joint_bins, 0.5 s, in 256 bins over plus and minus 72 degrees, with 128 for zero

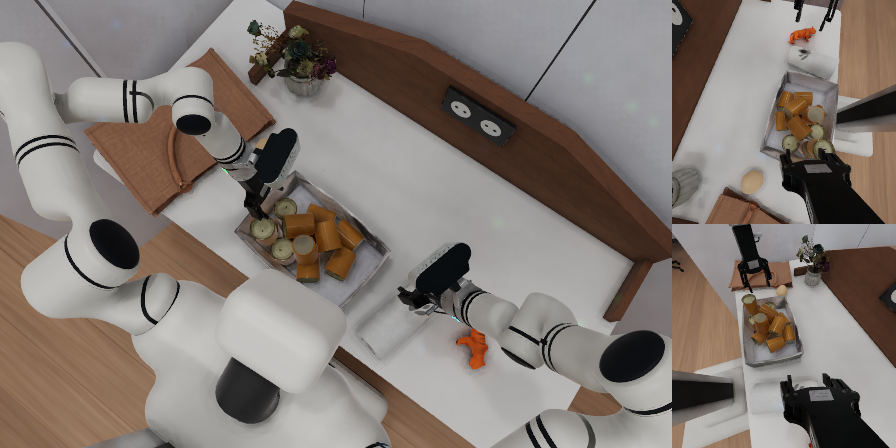R joints 99 61 -33 111 -102 -11 21, 287 -90 177, 12 44 -89, 97 -26 0, 62. L joints -32 -53 130 111 -87 -62 33, 253 236 161, 4 -23 -97, -98 -21 1, 61. Camera 76 -66 1118, 22 17 -96, 59 -81 -1

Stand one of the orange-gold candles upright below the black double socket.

128 128 128 128 128 128 128 255 123 120 129 129 126 127 133 253
